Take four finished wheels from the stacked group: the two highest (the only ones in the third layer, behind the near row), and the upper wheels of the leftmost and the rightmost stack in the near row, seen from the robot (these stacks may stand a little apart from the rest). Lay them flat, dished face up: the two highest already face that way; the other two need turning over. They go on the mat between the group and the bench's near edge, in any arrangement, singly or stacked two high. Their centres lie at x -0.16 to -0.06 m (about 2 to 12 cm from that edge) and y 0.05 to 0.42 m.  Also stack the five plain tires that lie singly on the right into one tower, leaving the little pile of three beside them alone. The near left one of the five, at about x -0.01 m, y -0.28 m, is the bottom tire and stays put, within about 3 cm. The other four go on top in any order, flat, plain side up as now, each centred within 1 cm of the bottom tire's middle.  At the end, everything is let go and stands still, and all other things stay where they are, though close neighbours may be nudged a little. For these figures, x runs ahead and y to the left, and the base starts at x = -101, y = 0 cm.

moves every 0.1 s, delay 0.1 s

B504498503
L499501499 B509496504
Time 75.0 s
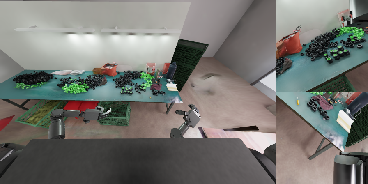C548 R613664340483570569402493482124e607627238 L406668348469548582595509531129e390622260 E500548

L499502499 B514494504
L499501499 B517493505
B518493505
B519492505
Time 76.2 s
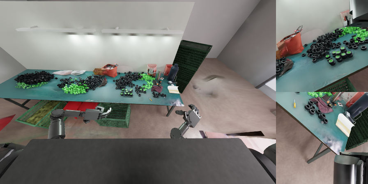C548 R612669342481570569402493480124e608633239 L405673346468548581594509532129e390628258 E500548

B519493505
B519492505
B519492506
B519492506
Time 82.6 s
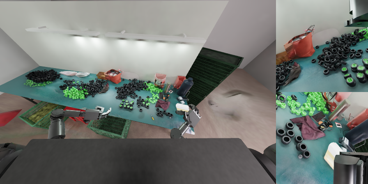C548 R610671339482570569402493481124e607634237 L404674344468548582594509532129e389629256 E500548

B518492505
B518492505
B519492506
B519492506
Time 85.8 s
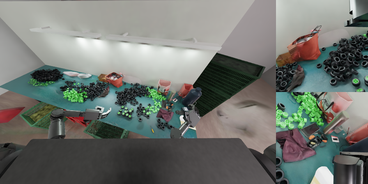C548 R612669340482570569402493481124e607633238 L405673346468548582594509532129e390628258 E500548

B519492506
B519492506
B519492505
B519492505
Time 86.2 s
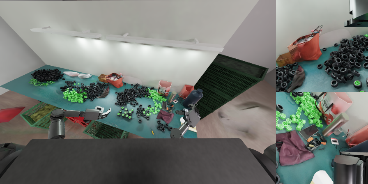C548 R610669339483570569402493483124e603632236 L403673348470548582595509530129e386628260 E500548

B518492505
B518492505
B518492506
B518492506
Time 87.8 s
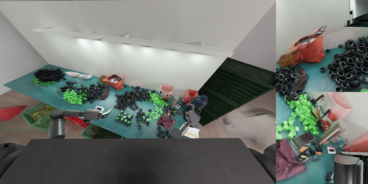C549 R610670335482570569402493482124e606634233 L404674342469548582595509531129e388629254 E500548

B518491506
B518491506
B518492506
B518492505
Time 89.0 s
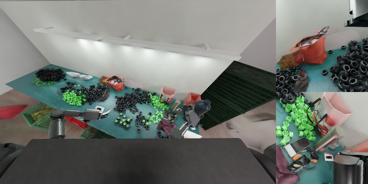C549 R610671338482570569402493482124e605634235 L404675345469548582595509531129e388630257 E500548

hold
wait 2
R497505498499499499460 L504505501499498498460
R495510496498497498460 L507510501498496497460
R494512496497496498494 L509511501498495496487
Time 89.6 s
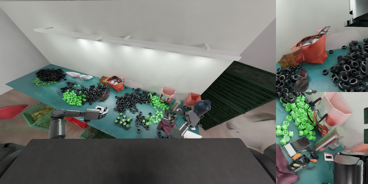C549 R609673337482571568402494481078e605634235 L404676346467549581594507534084e389630257 E500548

R494512496497496498486 L510511501498495496479
R494512496498497498500 L510511501498495496505
R495510496498498498500 L507509501498496496500
R495510496498497498500 L507509501498496496500
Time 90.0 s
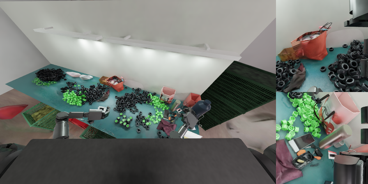C549 R607678335481574564403496476063e605634235 L409681346465554577592503539062e393631256 E500548

R494511496498496498500 L509510501498495496500
R494512496497497498500 L510511501497495496500
R494512496497497498500 L509511501497495496500
R494512496497496498500 L509511501498495496500
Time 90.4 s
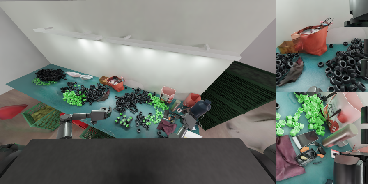C549 R605682334481577561404498472063e605634235 L412685346463559572589499546062e397631256 E500548

R495509497498497498500 L507509501499496497500
R495509496498497498500 L508509501498496497500
R494511496498497498500 L509510502498495496500
R494512496498497498500 L509511501498495496500
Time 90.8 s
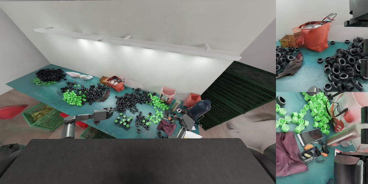C549 R602687332480580557406500467063e605634235 L416690347462563568585496552062e400631256 E500548

R494513495497497498500 L509511501497495496500
R493512496497496498500 L509510502497495496500
R495509497498497498500 L507508501499496496500
R495509497498497498500 L507509501499495496500
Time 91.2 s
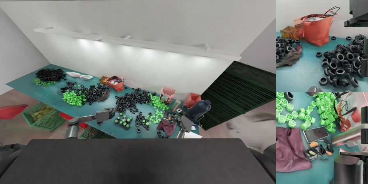C549 R600692330480582553407502463063e604634235 L419694346461567563581493558062e404631256 E500548

R494511496498497498500 L509510501498495496500
R494512496498497498500 L510511501497495496500
R494512496497497498500 L509511502497495496500
R494512496497496498500 L509511502498495496500
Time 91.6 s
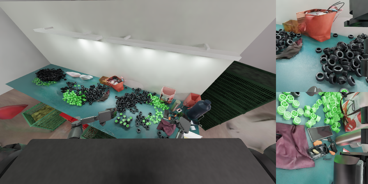C549 R598697328480585549409503459063e603634236 L423699347460572557576491564062e406631257 E500548

R494510496498497498500 L507508501499496497500
R495509497498497498500 L508508501498496497500
R494510497498497498500 L508510502498495496500
R494512496498497498500 L509511502498495495500
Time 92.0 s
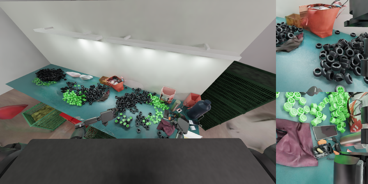C549 R595701327480587545411504454063e601634237 L426703348461575553571489569062e408630258 E500548

R493512496497497498500 L509510501497495496500
R493512496497496498500 L509510501497495496500
R495509497498497499500 L508509501498496497500
R495509496498497498500 L507509502498495497500
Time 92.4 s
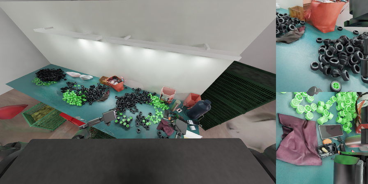C549 R593706325481589541414505450063e599634239 L430707348461579548566488574062e410629261 E500548

R494511496498497498500 L508509502498495496500
R494512496498497498500 L509510501498495495500
R493511497497496498500 L509510502498495496500
R493511497497496498500 L509510502498495496500
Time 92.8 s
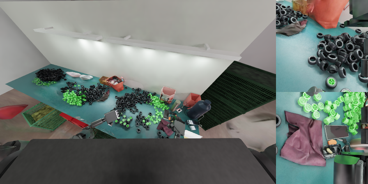C549 R590710323481591537416505445063e595634242 L434711348463583542559486579062e409627265 E500548

R495509497498497498500 L507508502498496497500
R495509497498498498500 L507508502498495496500
R494511496498497498500 L508510502498495496500
R493511496498497498500 L508510503497495495500
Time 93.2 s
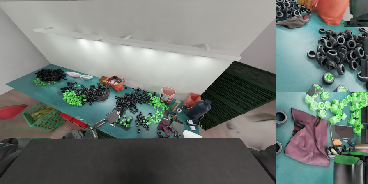C549 R587715322482592533419505441063e593635244 L438715349465586538553485583063e407626271 E500548

R494513496498497498500 L508512502498495496500
R495514495497496498500 L509512501498495496500
R495511496498497498500 L508509501498496497500
R495511496498497499500 L508509501498496497500
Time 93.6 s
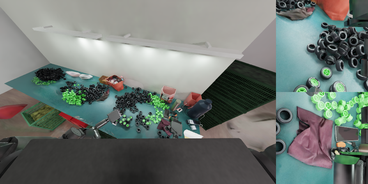C549 R586716317484594529423506437063e597635237 L441716346467589532546485588063e408625270 E500548

R493511497497497498500e511513488 L508510502498495496500
R495513495497496498500 L509512501498495496500
R495513494498496498500 L509512501498495496500
R494513495498497498500 L510512501498495495500
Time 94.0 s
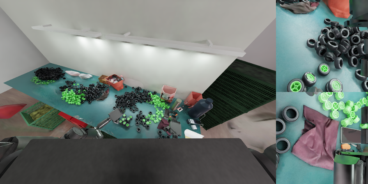C548 R584717317485596525426506433063e601637236 L446716349470591528538485591063e412626271 E500548

R494511497498498499500 L508510501498496496500
R495511497498497499500 L508510501498496497500
R495512496497496498500 L508511502498495497500
R494513495497497498500 L509512502498495496500
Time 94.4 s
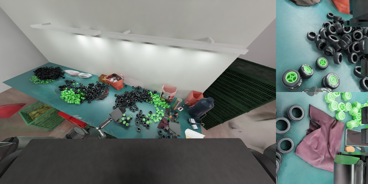C549 R580715317487597522429506430063e601636235 L447714352473593524532486594063e412624274 E500548

R494513495498497498500 L509512501498495496500
R494514495498496498500 L509512501498495496500
R495511496498497499500 L508510501498496496500
R495511496498497499500 L508510501498496496500
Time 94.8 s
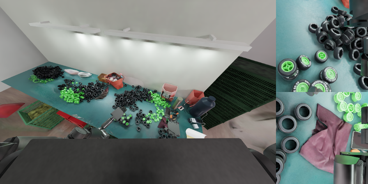C548 R577713315488598518433505426063e604633232 L450712351477595519525487596063e415621272 E500548

R495512496497497498500 L509511501498495496500
R494513496497497498500 L510512501497495496500
R493514495498497498500e501512491 L509512501497495496500
R494513495498496498500e501512490 L509511501498495496500
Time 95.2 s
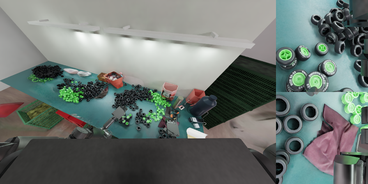C548 R576715310491599513436505423063e607635227 L455713350482597514516489598063e419622271 E500548

R495511496498497499500 L508510501499496497500e499509504
R494511497498497499500 L508510501498496496500e499509505
R494512496497497498500 L508511502498495496500
R494512496497497498500 L508511502498495496500
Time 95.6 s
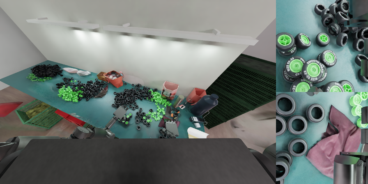C548 R574714313493599510440504420063e609634228 L458712353486599510509491599063e421621275 E500548

R495512496498497499500 L509510501498495496500
R495511496498497499500 L508510500498496497500
R496510497498497498500e499509492 L507509500498496497500
R496508497e497507492 L505507501499497498500
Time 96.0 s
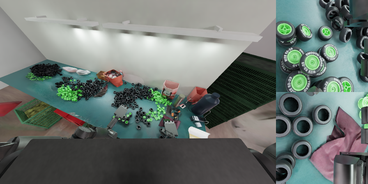C548 R573710312495600506444502417063e612630228 L463707354491599506502494600063e425616275 E500548

R497507497499499499500 L505506501499498498500
R496507498498498499500 L505507501499498498500
R497507498 L505506501499497498500
R498507497499498499500 L504506500499497498500
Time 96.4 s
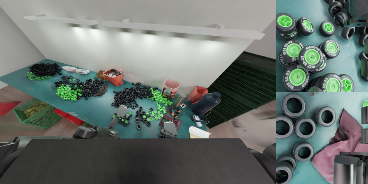C549 R572710306496600505446502416063e613631220 L466708348493600505498495600063e428617269 E500548

R498505498 L503505500499498498500
R498505499499499500500 L503505500499499498500
R498504499 L504504501499499499500
R498504499499499499500e497503495 L503504501499498499500
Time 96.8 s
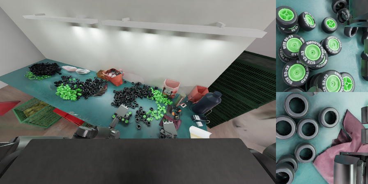C548 R570707311497600504447501415063e611628225 L465705354495600502496497600063e426613276 E500548

R498504498e497504493 L503503501
R498504498 L503503500500499499500
R498503499499499500500 L502502500
R499503499 L502503500500499499500
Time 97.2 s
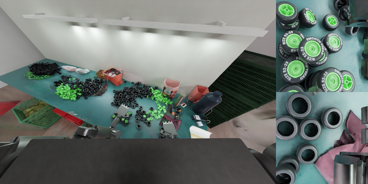C548 R565710310498600502448501415063e607631224 L462707355497600502495498600063e422616276 E500548

R499503499 L502503500
R499503499500499499500 L501502501499499499500
R499502500 L501502501
R499502499 L502502500500499499500
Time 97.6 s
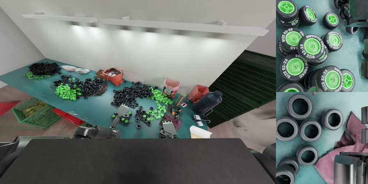C548 R565710310499600502449501414063e607631223 L463707355498600501494499600063e423616276 E500548

R499503499499499500500 L502503500
R499503499 L501503500500499499500
R499503499 L501502500
R499503499 L502502500499499500500
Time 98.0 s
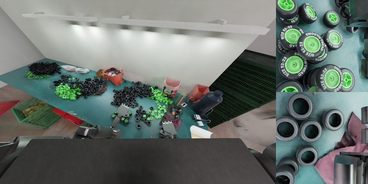C549 R568712308499600501450501414063e611634221 L467710353499600501492499600063e427619275 E500548

R499502499499499499500 L502502501
R499502500 L501502501500499499500
hold
hold
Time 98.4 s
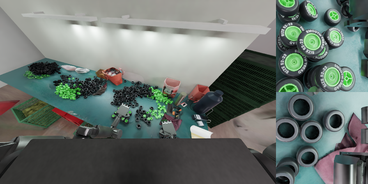C549 R568712308500600500450500413063e611633221 L468710353499600500491499600063e428618275 E500548

hold
hold
R503501504501503500500e495501501
R512502516502511499500e481503506
R520502526503519498500e464504513
